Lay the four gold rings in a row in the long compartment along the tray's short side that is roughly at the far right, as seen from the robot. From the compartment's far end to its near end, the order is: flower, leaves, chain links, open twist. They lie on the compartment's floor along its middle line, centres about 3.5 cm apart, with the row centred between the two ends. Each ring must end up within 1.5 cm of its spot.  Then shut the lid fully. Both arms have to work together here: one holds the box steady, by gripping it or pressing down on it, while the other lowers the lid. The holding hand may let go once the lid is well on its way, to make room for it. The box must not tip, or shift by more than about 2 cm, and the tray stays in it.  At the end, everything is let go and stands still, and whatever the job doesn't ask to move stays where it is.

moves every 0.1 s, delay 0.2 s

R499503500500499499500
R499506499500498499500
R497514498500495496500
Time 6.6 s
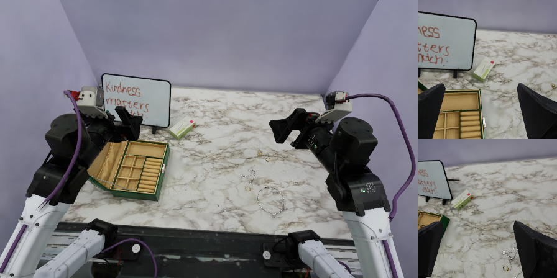C554 R560629357470518594591533523087 L450634363524514596595477479087

R495520497501491494500
R492527496502486491494
R490532495503482489494
R487534495505479488492
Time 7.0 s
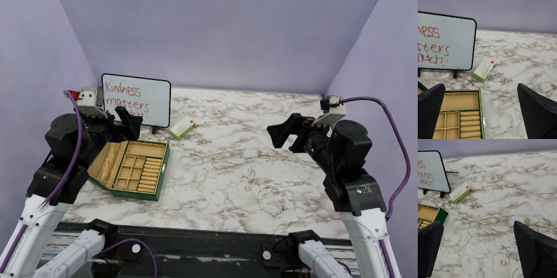C554 R559637356466524591592531526085 L450634363524514596595477479087

R484534494506477487500
R486521495507480490500
R486521495508480490500
R487523496508479490500
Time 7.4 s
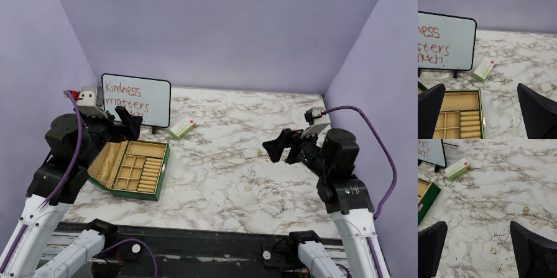C554 R556652354454531583589523540078 L450634363524514596595477479087

R489520497507482491500
R488525496506481490493
R487527497507480489493
R489525498506483491495
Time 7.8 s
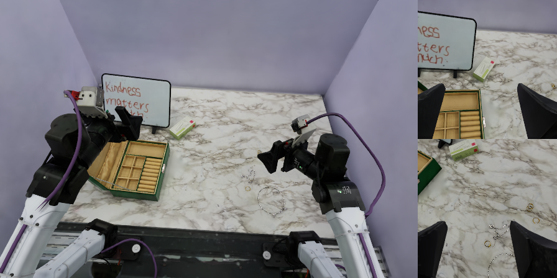C554 R554660353445534576583514554076 L450634363524514596595477479087

R489530497505481490500
R488531497505479489500
R489523498505482491500
R489528497504480491494
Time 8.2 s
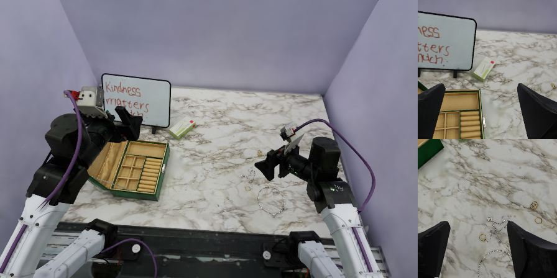C554 R552671351438540567575506566071 L450634363524514596595477479087

R489530496505479490494
R488538494505476488492
R488543494504475488500
R489531495505479491500
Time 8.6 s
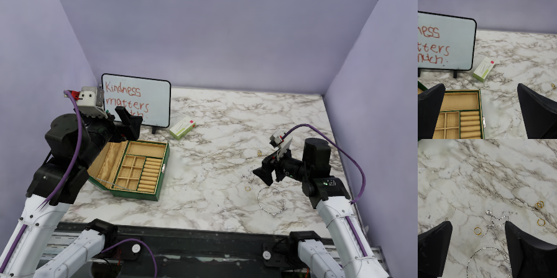C554 R551682351433548557564500577064 L450634363524514596595477479087

R489530496505479492500
R489531496506479492500
R489522497506482494500
R489525496504483495494
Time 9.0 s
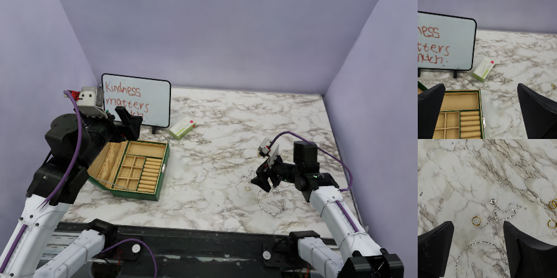C554 R549694350430557544550495586062 L450634363524514596595477479087

R491522497505484496494
R491519498505486497500
R491519497503487497500
R491515497503488498500
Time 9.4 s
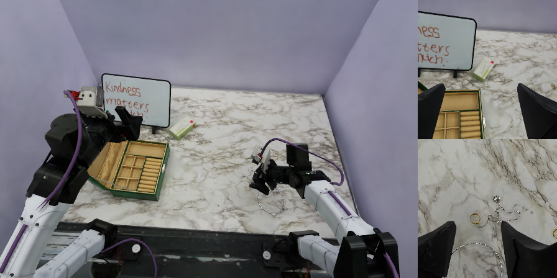C554 R549703349430562536539491592056 L450634363524514596595477479087

R492512498503489498500
R493511498503490499500
R493510497502491499500
R493509497502492499500
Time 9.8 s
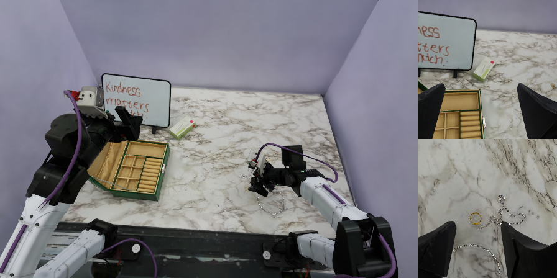C554 R548708349430564531531489594056 L450634363524514596595477479087

R493509497501492500500
R494508497501493500500
R495507497501494500500
R495506496501495500500
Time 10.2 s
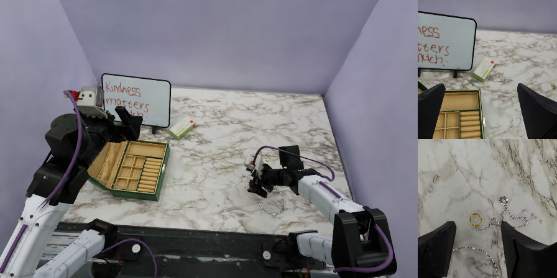C554 R547711349430566528527488596056 L450634363524514596595477479087

R495504496501495500500
R495503496500496501500
R496502497500497501500
R496501497500497501500
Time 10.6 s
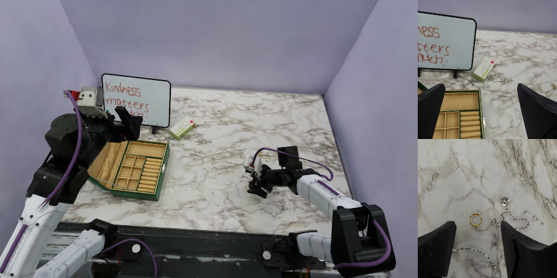C554 R547712349430566527524487596056 L450634363524514596595477479087

R496501497500497501500
R496501497499497501500
R496501497
R496501497
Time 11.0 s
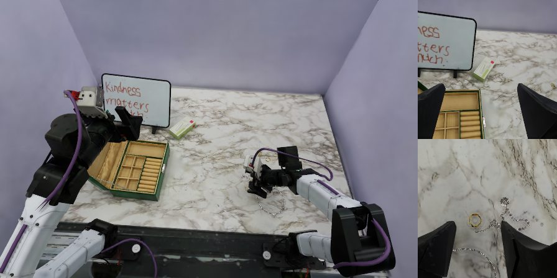C554 R547712349430566527524486596056 L450634363524514596595477479087

R497499498
R497498498
R498498499
R499499499
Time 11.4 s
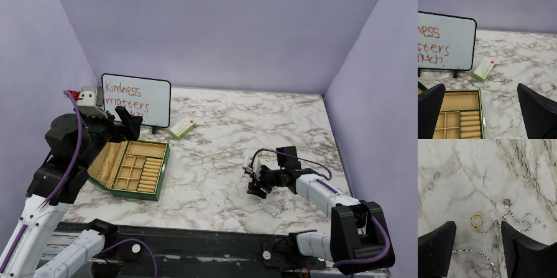C554 R546712348429566525522487597056 L450634363524514596595477479087

hold
hold
hold
hold
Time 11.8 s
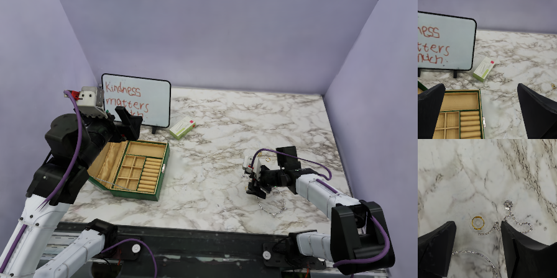C554 R546712348428565524522487597056 L450634363524514596595477479087

R501502501499501500491
R501505501498501499491
R501511503496500499480
R501515505494501498486
R501513507496501499485
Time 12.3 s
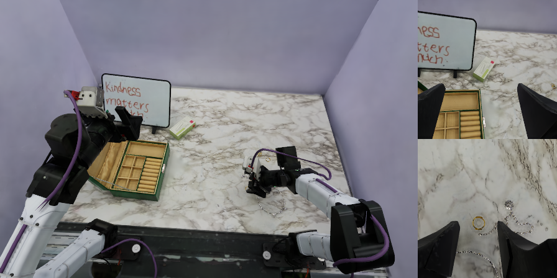C554 R546714348429566523522490597044 L450634363524514596595477479087

R500506511499501499494
R499498514
R499495514504501500500
R499493514504501501500
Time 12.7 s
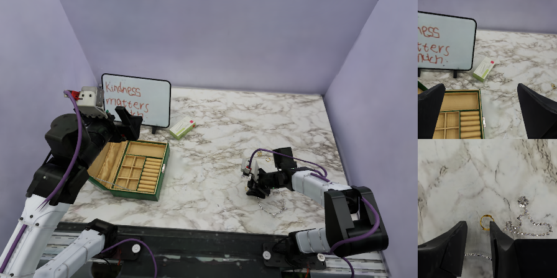C554 R546719346429569517521498598029 L450635363524514596595477479087

R499492514504501501500
R500492513504501500500
R499492513504501500500
R500495511503501500500
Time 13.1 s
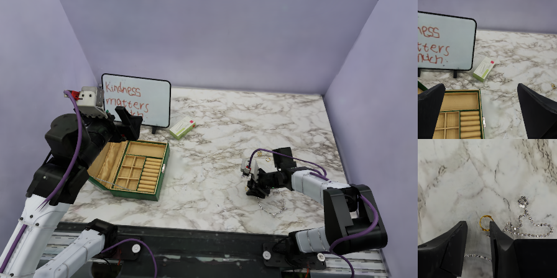C554 R546719347429569517521497598029 L450635363524514596595477479087

R501501506501501500500
R502507500498501499500
R502509497496500499500
R502508497496500499500
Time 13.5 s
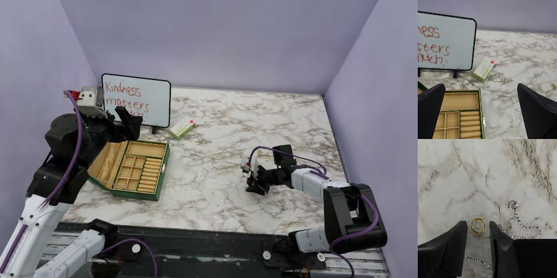C554 R546718349429568519521495598029 L450635363524514596595477479087

R502508497496500499500
R501507497497500499500
R501506497497500499500
R501505497
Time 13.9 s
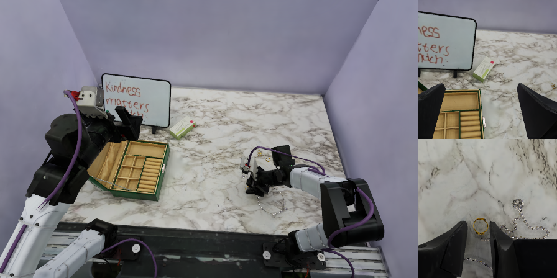C554 R546721348430569516521499598029 L450635363524514596595477479087

R502505498498500499500
R502504498
R501503498
R501502499
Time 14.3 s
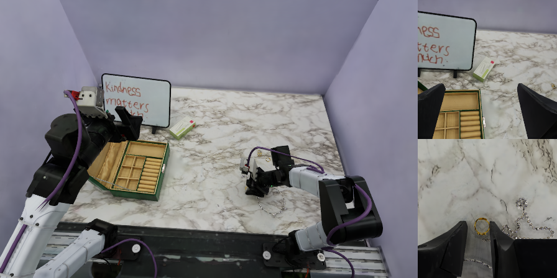C554 R546722347430570514521501598029 L450635363524514596595477479087

R501501499
R502501499
R501501499
R501501499
R501501499
R501501499
R501501499
hold
R501501499
hold
R502503499
R502504499
R502504499
R502504499
R502504499
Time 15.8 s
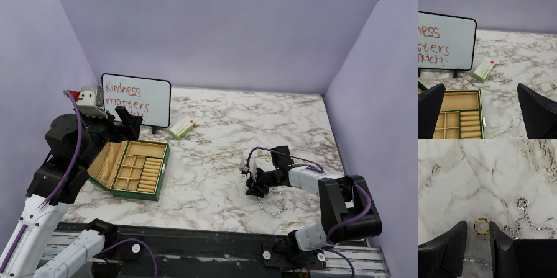C554 R546722347430570514521501598029 L450635363524514596595477479087

R502504498
R502504498499501500494
R502504498499501500494
R502504498498501499488
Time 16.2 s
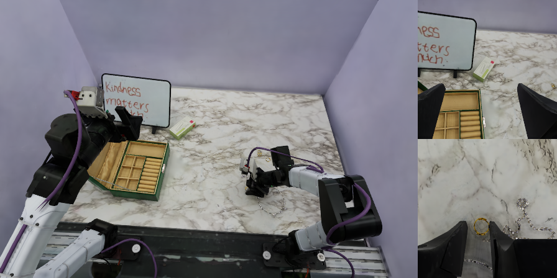C554 R546722348430569515521500598025 L450635363524514596595477479087

R501504496498500499488
R501504495498500499488
R502504495498500499490
R502504495497500499494
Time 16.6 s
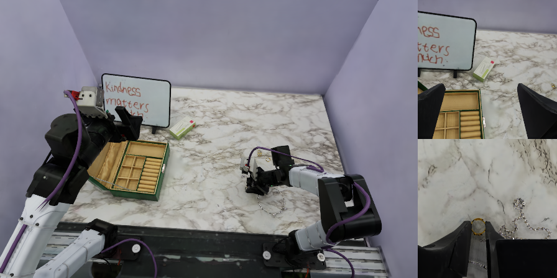C554 R546722349429569515521499598019 L450635363524514596595477479087

R502504495498500499494
R501501496499500499494
R501498497500500499504
R501489500504500500500
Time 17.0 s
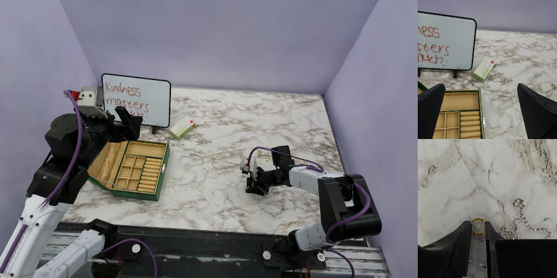C554 R546722348429569515521500598019 L450635363524514596595477479087

R500480503508501501500
R498466508515501502500
R495454514522500504500
R481456518518501505500
R469464517512501506500
R459473516506501506500
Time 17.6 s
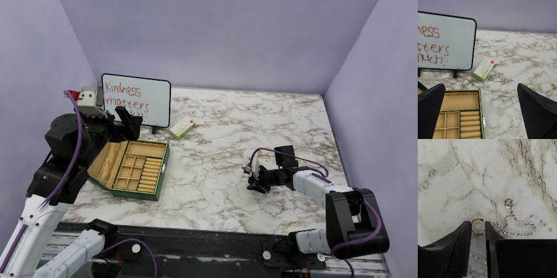C554 R546713351429565526522485597019 L450635363524514596595477479087

R455474521505502506500
R452470528506504507500
R448466531507505508500
R460468528507505508500
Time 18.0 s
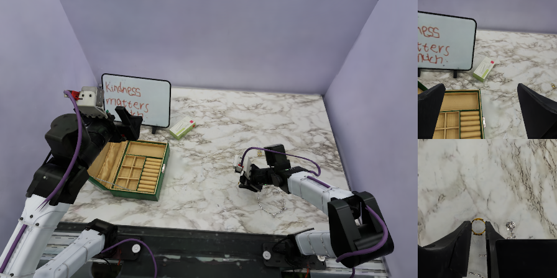C554 R535712350428565522519488597019 L450635363524514596595477479087

R460467528507505508500
R457467528507505508500
R447465528507504509500
R456467524507504509500
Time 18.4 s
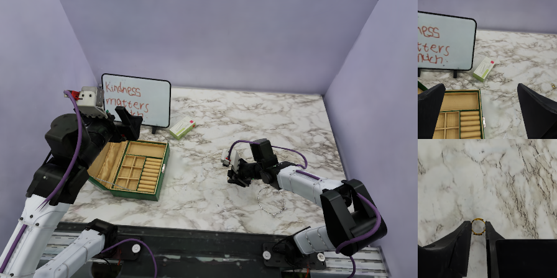C554 R525710354427565523521489597019 L450635363524514596595477479087

R457466525507505509500
R456465525507505510500
R446463526507504510500
R455465523507503510500
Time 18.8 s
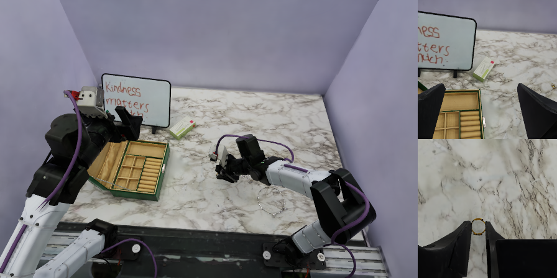C554 R515708357427564524523491597019 L450635363524514596595477479087

R455464522506503510500
R453463523506504511500
R444462524506503511500
R453465519506503511500
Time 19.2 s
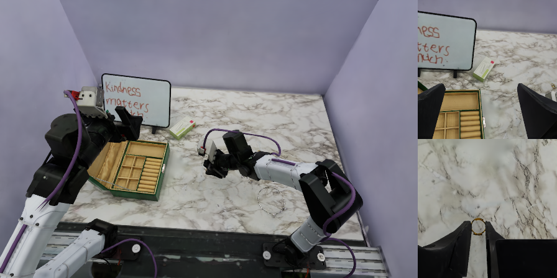C554 R504706361426562524524492597019 L450635363524514596595477479087

R454464519506503511500
R453462520506504511500
R444459522506503512500
R453462518506502511500
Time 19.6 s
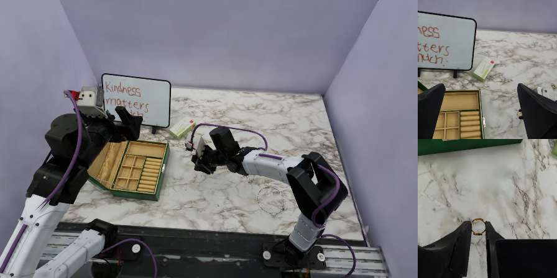C554 R494705364424561525525493596019 L450635363524514596595477479087

R454465516505503511500
R453466518504503511500
R444464520504503512500
R454465516504502511500
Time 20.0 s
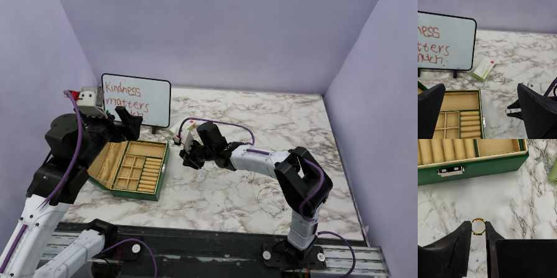C554 R483703367423558525527493596019 L450635363524514596595477479087

R455469514504503511500
R454471515504503510500
R445471519504503511500
R455472514504502510500
